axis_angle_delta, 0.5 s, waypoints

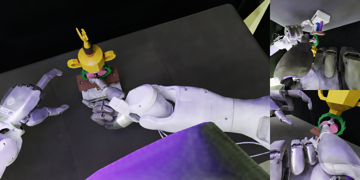R 490 62 108, 80 60 6, 34 -52 79, 72, tips -39 -54 204, -36 -137 202, -14 -76 99, 6 -79 90, 22 -88 79. L 509 135 139, 25 -70 -67, 85 -18 50, 83, tips -57 51 198, -55 148 198, -18 73 100, 1 74 93, 22 80 85. Camera 187 29 789, 35 -14 -93, -37 -93 0

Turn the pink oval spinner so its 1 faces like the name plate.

right position: -1.6 -1.0 -0.2; rotation: -0.92 -0.11 -0.37 0.3; gripper: 7.4; thumb: 0.0 -0.1 0.0; index: 0.0 0.1 0.0
left position: 0.0 0.0 0.0; rotation: 0.06 0.22 -0.97 0.1; gripper: 8.5; thumb: 0.0 0.0 0.0; index: 0.0 -0.1 0.0; ring: 0.0 0.0 0.0
